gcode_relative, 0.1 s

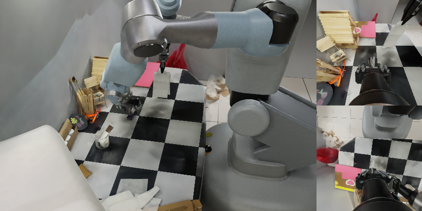R 342 -91 154, 8 -8 -99, -12 99 -8, 8. L 451 17 15, 0 -57 -82, -100 0 0, 52. Camera 152 1050 817, 14 -80 -59, -98 -18 0

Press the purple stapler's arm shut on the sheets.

T1 G91 G1 X5.0 Y0.0 Z0.0 A-0.8 B-0.5 C3.9 S2.0
T2 G91 G1 X0.0 Y0.0 Z0.0 A0.0 B0.1 C0.1 S52.1
